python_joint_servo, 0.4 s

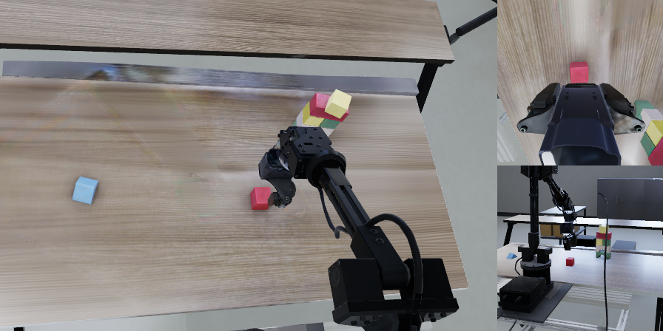R joints -4 6 28 -1 54 -89, 284 -25 86, 2 -5 -100, 100 -7 2, 50. Camera 5 250 798, 38 -29 -88, -13 -96 26
arm.servo_j([-0.067, 0.102, 0.493, -0.024, 0.951, -1.558])
arm.gripper.move(0.050)

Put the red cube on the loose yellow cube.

arm.servo_j([-0.074, 0.151, 0.527, 0.007, 0.881, -1.614])
arm.gripper.move(0.051)
